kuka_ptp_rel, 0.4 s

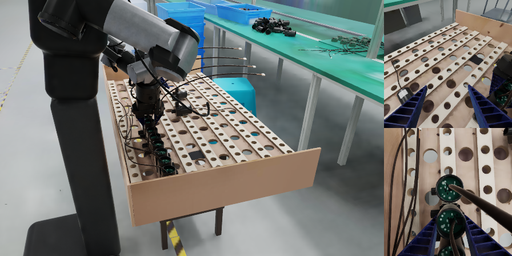R joints -68 -29 98 -109 -42 50 -69, 196 59 81, 1 42 -91, 100 0 1, 43. L joints 19 63 -29 -121 -41 -2 17, 284 164 178, 65 -62 -44, -70 -72 0, 74. Camera 22 -1040 666, 27 83 -48, 95 -31 0

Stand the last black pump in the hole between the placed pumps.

R: PTP_REL {A1 0.66, A2 0.43, A3 0.41, A4 1.17, A5 0.48, A6 -0.67, A7 -0.30}
R: GRIP(2.8)
L: GRIP(74.4)
